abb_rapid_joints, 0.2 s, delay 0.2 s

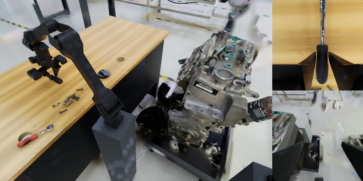R joints -1 71 73 -44 0 1, 354 -315 276, 75 -1 -66, -3 -100 -1, 86. L joints 79 123 96 -59 -2 -2, 76 728 40, -1 8 -100, 99 -16 -2, 23. Camera -325 40 618, 62 31 -72, 43 -90 -1
T_ROB_R: MoveAbsJ [-0.7,70.6,72.7,-43.5,0.2,1.0], vmax, fine, tool0;
T_ROB_R: g_MoveTo 86.0;
T_ROB_L: MoveAbsJ [79.0,123.0,96.0,-58.9,-1.7,-1.9], vmax, fine, tool0;
T_ROB_L: g_MoveTo 22.8;

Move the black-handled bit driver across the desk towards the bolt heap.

T_ROB_L: MoveAbsJ [84.9,119.1,89.4,-56.1,-2.5,-12.7], vmax, fine, tool0;
T_ROB_L: g_MoveTo 0.0;
